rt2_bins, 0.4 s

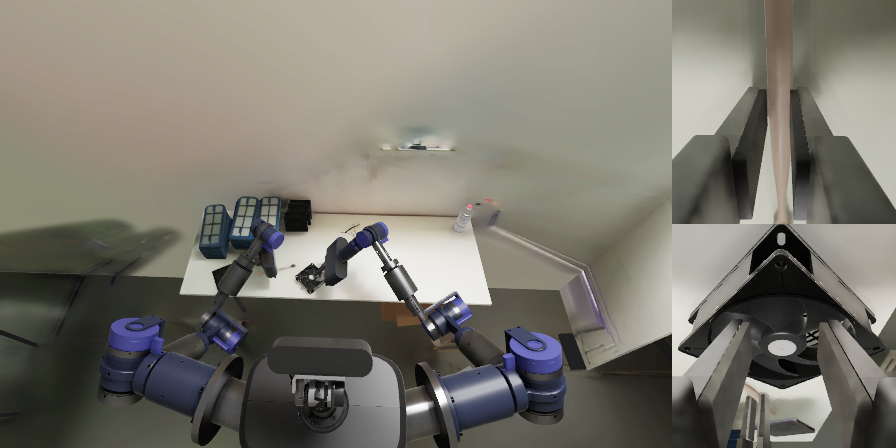R 464 69 54, 0 50 -87, -100 0 0, 29. L 499 259 17, 0 -1 -100, 96 26 0, 10. Camera -150 -33 1322, 56 3 -83, 4 -100 -1

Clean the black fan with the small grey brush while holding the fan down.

0 129 128 127 128 128 127 174 125 129 136 128 128 128 255
